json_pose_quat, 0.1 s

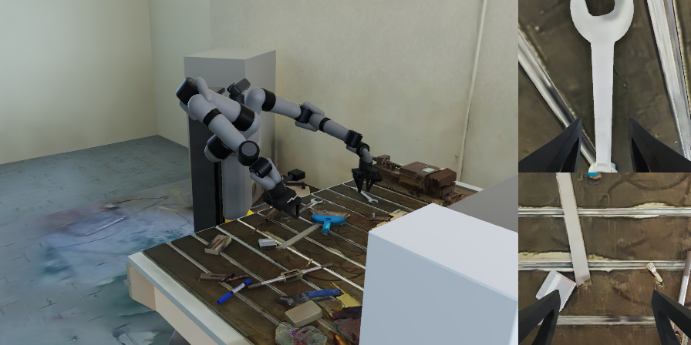R 293 -380 155, 31 39 -87, 77 -64 -1, 74. L 541 190 27, 0 -1 -100, -88 -48 0, 37. Base. Camera 492 -1821 822, -19 92 -34, 98 20 0
{"right": {"position": [0.293, -0.380, 0.155], "rotation": [0.113, -0.875, -0.410, -0.231], "gripper": 0.074}, "left": {"position": [0.541, 0.190, 0.027], "rotation": [0.003, 0.861, -0.509, 0.001], "gripper": 0.037}, "base": [0.000, 0.000, 0.000]}

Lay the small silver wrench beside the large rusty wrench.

{"right": {"rotation": [0.114, -0.875, -0.411, -0.230], "gripper": 0.075}, "left": {"position": [0.542, 0.189, 0.025], "rotation": [0.003, 0.861, -0.509, 0.002]}, "base": [0.000, 0.000, -0.001]}
